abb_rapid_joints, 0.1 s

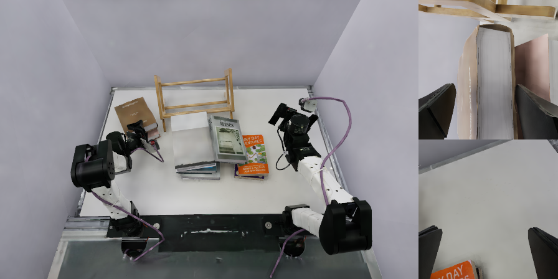R joints 7 65 39 12 20 16, 379 -311 228, 95 -24 -22, -28 -94 -19, 86. L joints 13 103 28 58 43 82, 420 309 96, 84 -50 -22, -35 -18 -92, 64. Camera -171 8 956, 52 0 -85, -1 -100 0
T_ROB_R: MoveAbsJ [6.9,64.6,39.4,11.5,19.8,16.3], vmax, fine, tool0;
T_ROB_R: g_MoveTo 86.2;
T_ROB_L: MoveAbsJ [12.6,102.9,27.8,57.8,42.8,82.1], vmax, fine, tool0;
T_ROB_L: g_MoveTo 63.8;

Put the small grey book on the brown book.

T_ROB_L: MoveAbsJ [4.3,84.8,24.3,37.0,35.8,79.2], vmax, fine, tool0;
T_ROB_L: g_MoveTo 64.2;
